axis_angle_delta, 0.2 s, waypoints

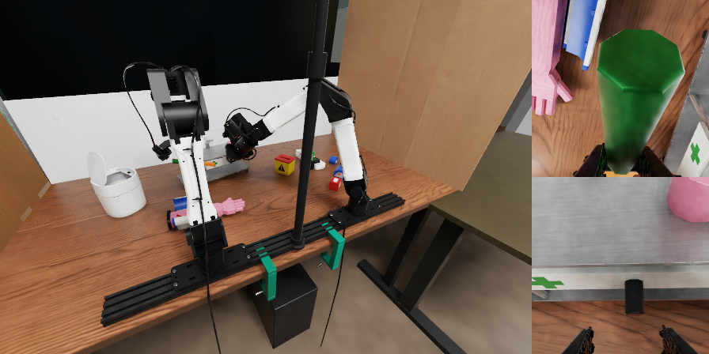R 414 57 139, 76 15 -64, 18 -98 -2, 36. L 334 223 193, 3 -18 -98, 98 17 -1, 15. Camera -386 284 528, 77 -37 -51, -43 -90 0

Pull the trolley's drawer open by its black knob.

right position: 0.4 -0.6 -0.6; rotation: -0.15 -0.03 -0.99 1.8; gripper: 3.6
left position: -0.1 0.0 -0.1; rotation: 0.29 -0.10 -0.95 0.4; gripper: 0.0
